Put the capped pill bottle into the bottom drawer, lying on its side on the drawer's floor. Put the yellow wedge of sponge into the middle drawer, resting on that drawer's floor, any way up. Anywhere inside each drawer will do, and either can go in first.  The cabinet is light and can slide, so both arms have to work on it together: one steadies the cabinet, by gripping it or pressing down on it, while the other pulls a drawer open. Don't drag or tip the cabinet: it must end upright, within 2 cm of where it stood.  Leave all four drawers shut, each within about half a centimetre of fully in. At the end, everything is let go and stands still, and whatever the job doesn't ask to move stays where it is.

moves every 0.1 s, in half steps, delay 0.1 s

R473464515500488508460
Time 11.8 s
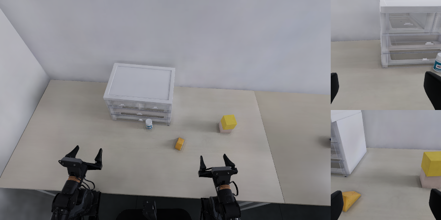C558 R560709320492524597600501508099 L422707326511522597599502489098

R443428533503476516460
R424396553507472524475
R419382566509474528494
R429402567507480524500
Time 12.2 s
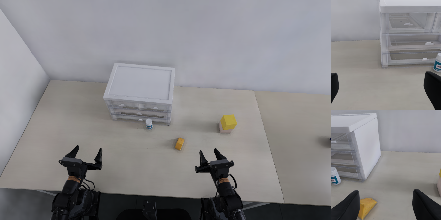C558 R551700325478524594598509520060 L422707326511522597599502489098

R437424563505486520500
R443440561503490516500
R458456544503494512500
R458462548503496512500
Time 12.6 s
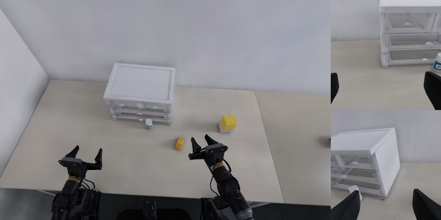C558 R541689335467521592594519529059 L422707326511522597599502489098

R450468556500498510500
R443468565500498510500
R458472550502500506500
R458480550502502504500
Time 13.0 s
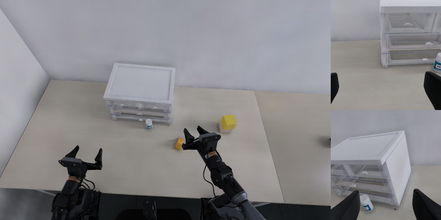C558 R533685344463521591591526531059 L422707326511522597599502489098

R450490556500502504500
R441494565498504504500
R456494550
R456504546500504500500
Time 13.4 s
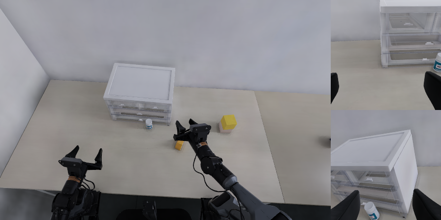C558 R525686352463523590591528530059 L422707326511522597599502489098

R450510548500506500500
R440518555498506498500
R456512542
R456520538500506498500
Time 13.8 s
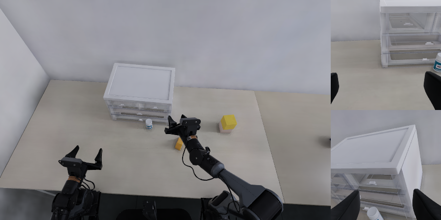C558 R517689360466526590592529527059 L422707326511522597599502489098

R450530538500506496500
R442540541498508494500
R455528530498506494500
R457532526498508494500
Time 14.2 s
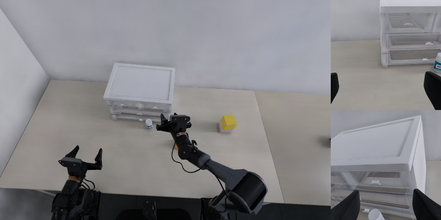C558 R508696366469530590593528523059 L422707326511522597599502489098

R455542524500508492500
R447552526498510490500
R461540520500506490500
R463542514500506490500
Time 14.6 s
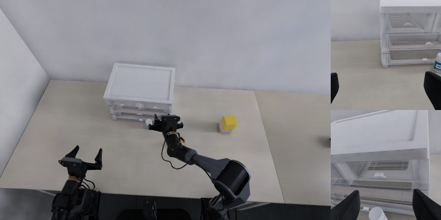C558 R501704369474534591595524518059 L422707326511522597599502489098

R460550510499508488500
R454562508499510486500
R466546506499508488500
R470550501499508486500
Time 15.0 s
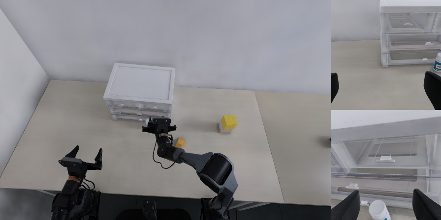C558 R494714370480537591597518514059 L422707326511522597599502489098

R468556499499508486500
R466564498499508484500
R472552497499506486500
R480544495501506488500
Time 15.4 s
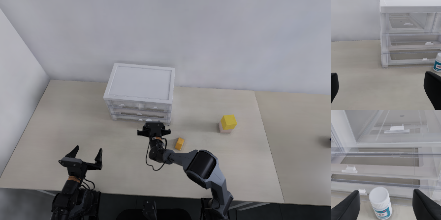C558 R489725370487541590599511510059 L422707326511522597599502489098

R484536493501506488500
R486532493501506488500
R488528493502504490500
R490522494502502492500
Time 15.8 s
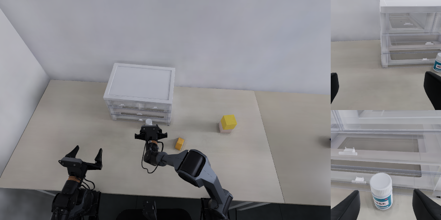C558 R487732368492542590600505507059 L422707326511522597599502489098

R490516496502502494500
R490514498502502494500
R492512498502502494500
R492512498502502494500
